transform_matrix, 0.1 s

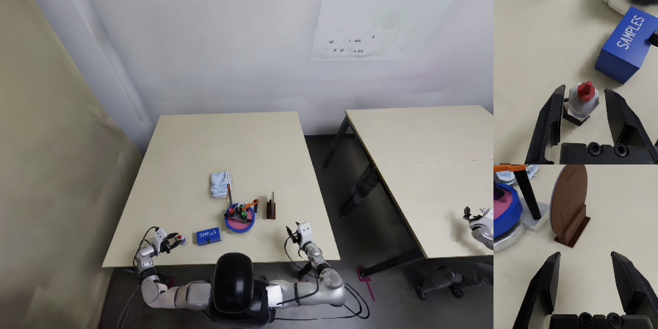R 287 -247 134, 86 35 -36, 37 -93 -1, 48. L 253 314 80, 58 -63 -52, -74 -67 -1, 39. Camera -65 -41 1072, 62 1 -79, 0 -100 -2
right matrix: 0.340 0.372 0.864 0.287 0.123 -0.928 0.351 -0.247 0.932 -0.013 -0.362 0.134; gripper: 0.048
left matrix: 0.343 -0.739 0.580 0.253 -0.386 -0.674 -0.630 0.314 0.856 -0.008 -0.517 0.080; gripper: 0.039

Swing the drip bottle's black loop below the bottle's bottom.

right matrix: 0.340 0.371 0.864 0.287 0.123 -0.928 0.351 -0.247 0.932 -0.013 -0.361 0.134; gripper: 0.049
left matrix: 0.407 -0.667 0.624 0.256 -0.342 -0.745 -0.573 0.315 0.847 0.020 -0.532 0.081
